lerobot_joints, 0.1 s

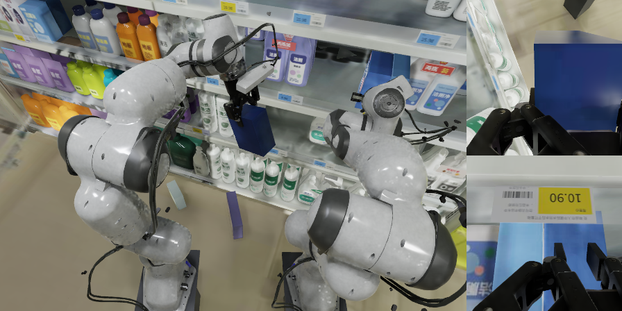R joints -16 -36 -8 -161 -7 175 0, 467 -437 827, 72 -25 -64, 32 95 0, 31. L joints -18 -9 -6 -117 -21 102 -69, 409 -25 797, -23 -27 -94, -76 65 0, 68. Camera -319 -20 1559, 60 4 -80, 3 -100 -3
{"right_j1.pos": -15.6, "right_j2.pos": -36.4, "right_j3.pos": -8.3, "right_j4.pos": -160.9, "right_j5.pos": -6.9, "right_j6.pos": 174.6, "right_j7.pos": -0.5, "right_grip.pos": 35, "left_j1.pos": -17.6, "left_j2.pos": -8.8, "left_j3.pos": -6.1, "left_j4.pos": -117.5, "left_j5.pos": -21.3, "left_j6.pos": 101.7, "left_j7.pos": -68.7, "left_grip.pos": 77}

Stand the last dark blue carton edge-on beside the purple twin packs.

{"right_j1.pos": -15.6, "right_j2.pos": -36.8, "right_j3.pos": -8.4, "right_j4.pos": -161.3, "right_j5.pos": -6.9, "right_j6.pos": 174.6, "right_j7.pos": -0.5, "right_grip.pos": 35, "left_j1.pos": -17.2, "left_j2.pos": -9.2, "left_j3.pos": -6.0, "left_j4.pos": -117.3, "left_j5.pos": -20.7, "left_j6.pos": 101.8, "left_j7.pos": -69.9, "left_grip.pos": 32}
